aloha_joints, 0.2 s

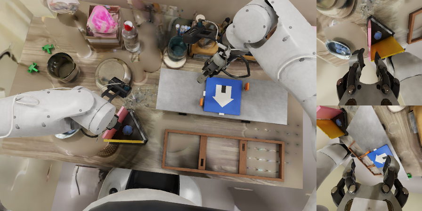R joints 13 -70 -13 -60 26 -17 87, 468 -88 242, -25 23 -94, 78 -53 -34, 86. L joints 8 -32 3 -129 7 48 -75, 272 192 168, 1 0 -100, -37 -93 -1, 27. Camera 223 24 913, 17 3 -99, 18 -98 0
[0.132, -0.550, 0.050, -2.245, 0.117, 0.839, -1.316, 0.22, 0.232, -1.219, -0.220, -1.040, 0.455, -0.290, 1.516, 0.71]

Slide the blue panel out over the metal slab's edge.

[0.061, -0.552, 0.124, -2.246, 0.056, 0.842, -1.265, 0.23, 0.243, -1.265, -0.356, -1.006, 0.409, -0.549, 1.530, 0.74]
